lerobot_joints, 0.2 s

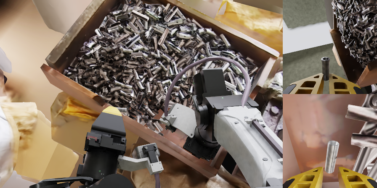R joints 21 108 62 -42 2 -53, 302 -120 -2, 3 -2 -100, 96 -28 4, 17. L joints -60 71 22 22 -65 75, 265 73 162, 97 13 -18, -20 16 -97, 5. Camera 108 -28 702, 36 10 -93, 27 -96 0
{"right_j1.pos": 20.6, "right_j2.pos": 108.1, "right_j3.pos": 61.7, "right_j4.pos": -42.3, "right_j5.pos": 1.9, "right_j6.pos": -52.7, "right_grip.pos": 19, "left_j1.pos": -60.5, "left_j2.pos": 71.3, "left_j3.pos": 22.0, "left_j4.pos": 21.6, "left_j5.pos": -65.4, "left_j6.pos": 75.0, "left_grip.pos": 5}

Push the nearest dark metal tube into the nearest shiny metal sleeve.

{"right_j1.pos": 19.9, "right_j2.pos": 107.3, "right_j3.pos": 63.4, "right_j4.pos": -44.3, "right_j5.pos": 1.5, "right_j6.pos": -48.8, "right_grip.pos": 19, "left_j1.pos": -60.5, "left_j2.pos": 71.3, "left_j3.pos": 22.0, "left_j4.pos": 21.6, "left_j5.pos": -65.4, "left_j6.pos": 75.0, "left_grip.pos": 0}
